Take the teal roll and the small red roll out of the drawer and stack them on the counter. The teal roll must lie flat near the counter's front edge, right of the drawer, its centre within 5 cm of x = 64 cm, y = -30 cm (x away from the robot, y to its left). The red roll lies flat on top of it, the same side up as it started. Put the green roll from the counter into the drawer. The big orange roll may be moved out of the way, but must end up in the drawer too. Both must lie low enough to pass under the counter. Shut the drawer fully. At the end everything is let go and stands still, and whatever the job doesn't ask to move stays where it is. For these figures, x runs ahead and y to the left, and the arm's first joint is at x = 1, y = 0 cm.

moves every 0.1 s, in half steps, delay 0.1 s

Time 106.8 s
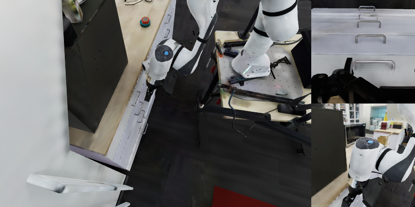C562 R491703372480598506472500404083e575563418

R498498498
R497502497
R497504497
R497504497
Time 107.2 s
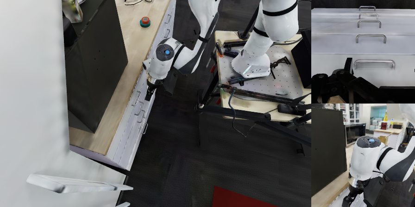C562 R492702372480598506471500404083e576562418

R497504497
R497504497
R497504497
R497504497
R497504497
R497504497
R497504497
R497504497
R497504497
R497502497
R497502497
R497500497
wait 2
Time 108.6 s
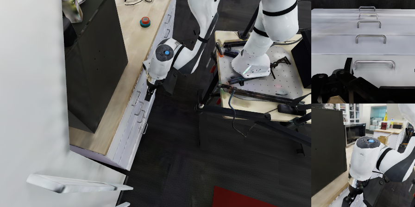C562 R492702372480598506471500404083e576563418

hold
hold
hold
hold
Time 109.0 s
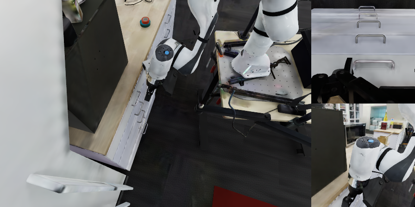C562 R491702372480598506471500404083e576563418

hold
hold
hold
hold
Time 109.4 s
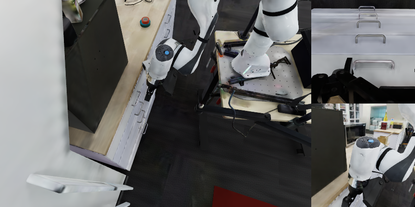C562 R491702372480598506471500404083e576563418

hold
hold
hold
hold
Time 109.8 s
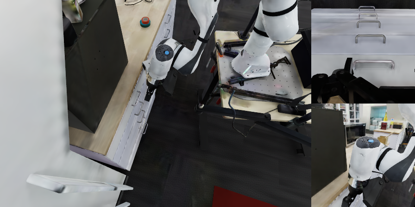C562 R491702372480598506471500404083e576563418

done
